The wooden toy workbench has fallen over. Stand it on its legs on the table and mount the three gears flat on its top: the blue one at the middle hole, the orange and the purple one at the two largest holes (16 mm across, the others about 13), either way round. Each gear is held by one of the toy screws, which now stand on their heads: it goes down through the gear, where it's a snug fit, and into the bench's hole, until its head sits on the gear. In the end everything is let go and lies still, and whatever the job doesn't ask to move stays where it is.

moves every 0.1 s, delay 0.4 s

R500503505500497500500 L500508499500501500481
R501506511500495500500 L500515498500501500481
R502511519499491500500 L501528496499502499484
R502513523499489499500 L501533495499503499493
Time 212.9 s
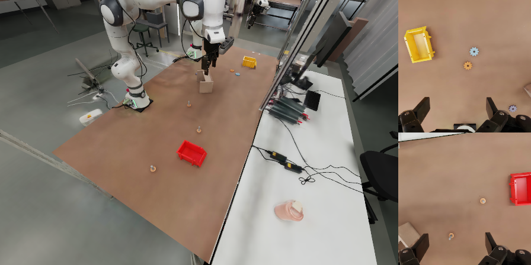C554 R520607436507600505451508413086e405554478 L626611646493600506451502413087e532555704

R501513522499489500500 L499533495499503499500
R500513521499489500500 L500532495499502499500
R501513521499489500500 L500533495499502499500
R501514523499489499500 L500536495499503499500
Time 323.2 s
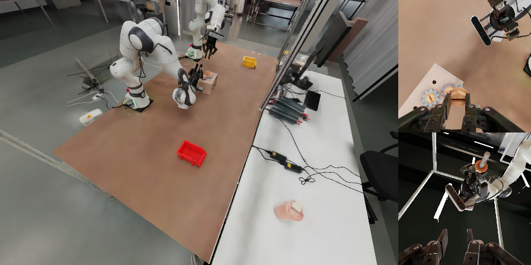C554 R507634513533436570423525559034e434574463 L524646556481590461406472482026e515553694

L507519513511500495490
L509522518512499494490
L506520515512499494490
L503516510508500495490
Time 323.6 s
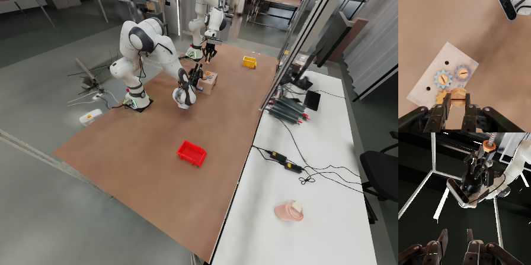C554 R507634514533436570423525559034e435574464 L525655563488597477404483479026e517555691

L505513510507500496490
L504512508506500497490
L503510506505500497490
L503505503502499498490
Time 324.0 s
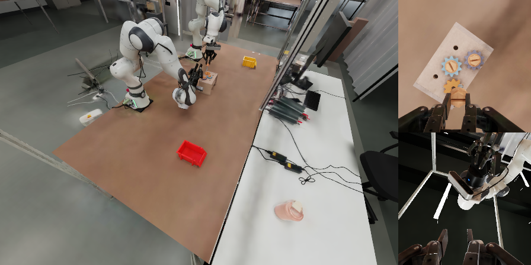C554 R507634514533436570423525559034e435574463 L528664570496600492403494477026e520557687

L501504501501499499490
L502505501
L501508502501500499490
L501507502
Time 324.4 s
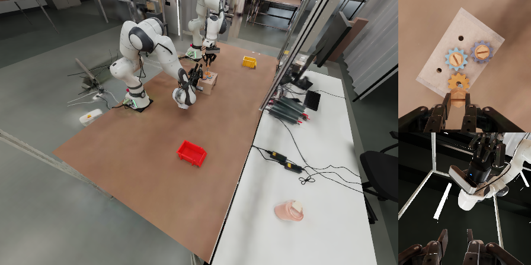C554 R507634514533436570423525559034e435574463 L529668572499600498403499476026e521558685

L501506500
L501506500
L501504500
hold
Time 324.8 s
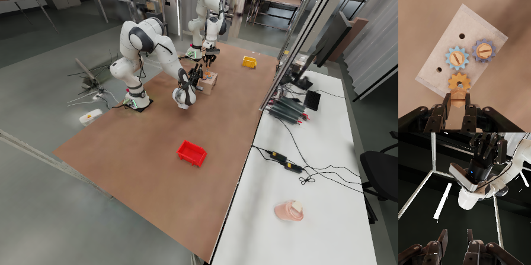C554 R507634514533436570423525559034e435574463 L529670573499600499403499476026e521559684

hold
hold
hold
hold
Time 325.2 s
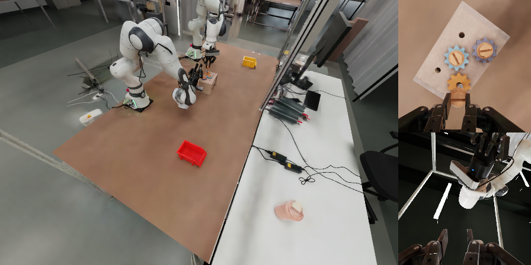C554 R507634514533436570423525559034e435574463 L529672573499600499403499476026e522559684

hold
L502500499502498500490
L503500498503497500490
L503500497
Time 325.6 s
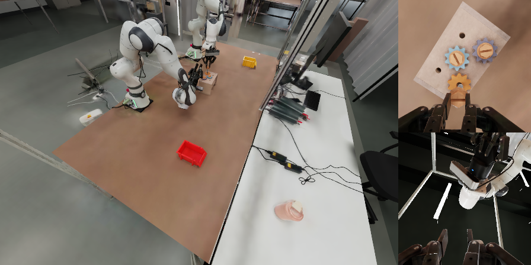C554 R507634514533436570423525559034e435574463 L529672573500600499403500476026e522559683

L501501498
hold
hold
hold
hold
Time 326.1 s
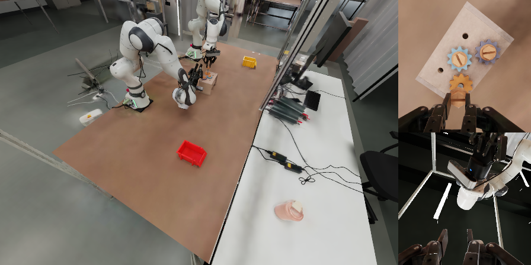C554 R507634514533436570423525559034e435574463 L530672572500600502404500473026e522560682

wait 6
L500500500500501500490
L500500500500503501490
hold
hold
hold
hold
hold
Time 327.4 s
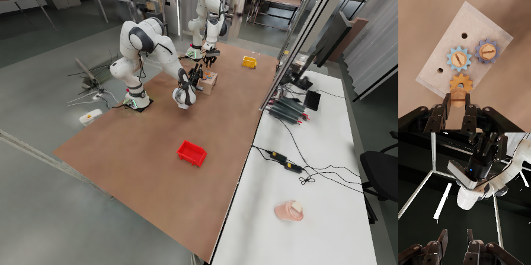C554 R507634514533436570423525559034e435574463 L530672572499600502403500476025e522560682

hold
hold
hold
hold
